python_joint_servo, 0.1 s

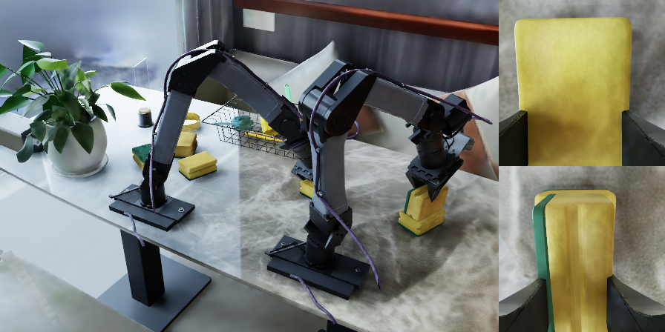R joints -33 82 55 -37 -3 -6, 258 -396 92, 40 -20 -89, -45 -89 0, 34. L joints -62 110 70 -20 -27 -38, 249 -124 37, 61 -18 -77, -29 -96 -1, 56. Camera -791 -494 757, 75 42 -52, 48 -87 0
right.servo_j([-0.582, 1.432, 0.968, -0.644, -0.050, -0.109])
right.gripper.move(0.034)
left.servo_j([-1.090, 1.928, 1.225, -0.354, -0.479, -0.671])
left.gripper.move(0.056)

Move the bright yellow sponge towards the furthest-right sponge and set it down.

right.gripper.move(0.022)
left.servo_j([-1.088, 1.956, 1.227, -0.331, -0.474, -0.666])
left.gripper.move(0.045)
